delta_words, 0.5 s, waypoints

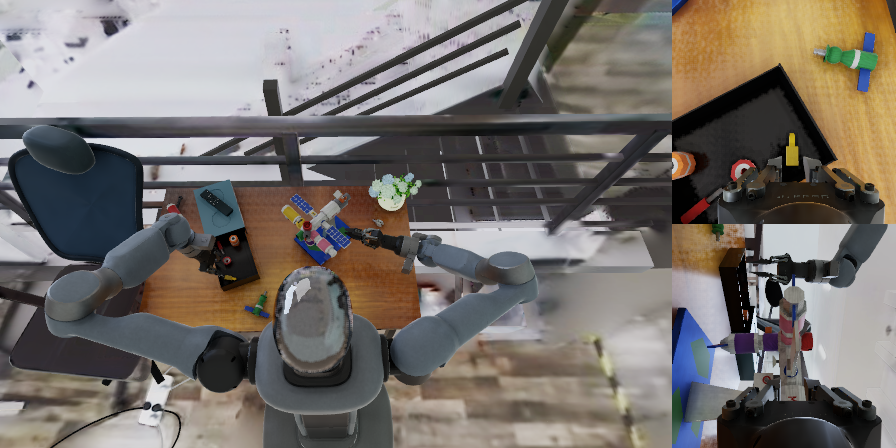R 39 1210 629, -96 -2 27, 2 -100 -1, 25. L -404 1307 520, 25 97 -6, -15 -2 -99, 24. Camera 1370, 0 88 48, 100 0 0

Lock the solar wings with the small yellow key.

R away 1 tipaway 0 open 1 L right 9 down 46 near 3 tipaway 0 close 1
